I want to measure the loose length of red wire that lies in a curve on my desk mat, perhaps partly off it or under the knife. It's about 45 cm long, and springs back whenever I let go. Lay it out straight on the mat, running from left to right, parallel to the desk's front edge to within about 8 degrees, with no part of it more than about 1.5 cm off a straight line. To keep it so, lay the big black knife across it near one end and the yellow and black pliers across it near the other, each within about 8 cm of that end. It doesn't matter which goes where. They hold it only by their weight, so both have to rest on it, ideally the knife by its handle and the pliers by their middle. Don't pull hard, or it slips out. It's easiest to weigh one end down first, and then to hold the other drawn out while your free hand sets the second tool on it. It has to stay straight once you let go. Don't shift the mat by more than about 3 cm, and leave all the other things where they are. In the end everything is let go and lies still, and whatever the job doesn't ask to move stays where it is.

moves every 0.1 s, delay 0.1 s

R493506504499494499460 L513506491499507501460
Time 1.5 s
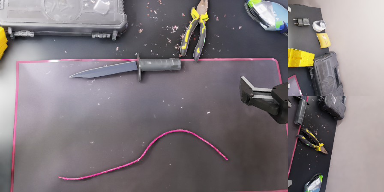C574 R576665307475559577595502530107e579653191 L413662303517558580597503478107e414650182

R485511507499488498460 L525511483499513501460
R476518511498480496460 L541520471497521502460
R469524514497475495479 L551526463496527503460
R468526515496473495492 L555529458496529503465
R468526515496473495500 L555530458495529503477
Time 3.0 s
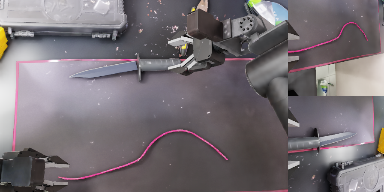C574 R538702324438578499498500600059e597642242 L481704255571571495493501400031e390637192

R498506503500495499500 L506510498499505500500
R500502501 L502503500
hold
hold
hold
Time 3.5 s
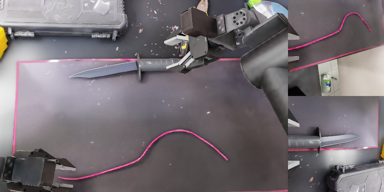C574 R537703325438579496494500600059e594642246 L482707254570571492489500401031e392640196

R494505498 L498507499
R488510496 L494514498
R485517494 L494516499
R487522494 L497514499
R492521495 L499512500
R498518497 L499511500
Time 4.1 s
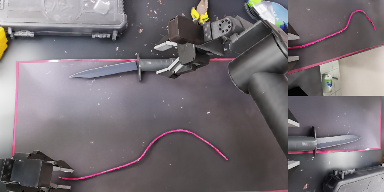C574 R532710323438579496493499600059e591644246 L480713254570571492488499401031e393641196

R501513499 L500508500
R500508500 L501505500
R500503501
hold
hold
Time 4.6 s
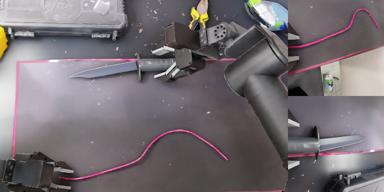C574 R532715323439579496493500600059e589645247 L480716254570571491489499401031e394642196

hold
R500500501500501500460 L500500501501501500470
R500500501500501500460 L500500500501501500470
R499500500500500500460 L499500500500500500482
R499500500500500500470
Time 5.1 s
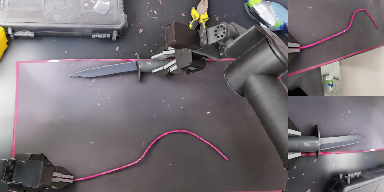C574 R532715323439579496494500600030e589645247 L481716254570571492488500401003e394642196

R500500500500500500470
R500500500500500500470
hold
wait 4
R500486500 L503500505500493500498
R500472500 L507500511500485500498
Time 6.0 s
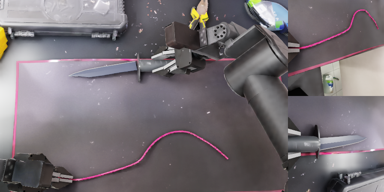C574 R532713322439579496494501600030e591645244 L480716255571571495492500400003e396643194

R511462494501507501490 L512499517500477500498
R522461486501513501490 L515498521499471500498
R537478474500518500490 L516498521499469499498
R545492467500521500490 L516497521500469499498
R552502462499524500490 L517497517500470499498
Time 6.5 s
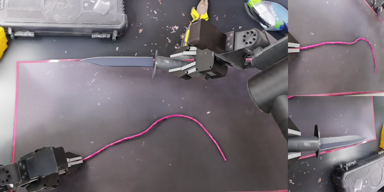C574 R543700317439579510516500599030e601643231 L486716265565571526537501407003e405646185

R553503464500525500490 L518496514500470499498
R541504473499527500490 L522496504499491499498
R528504482499529500490 L527496495499512498498
R519501488500529501490 L525498492501523500498
R519501489500530501490 L527499483501529500498
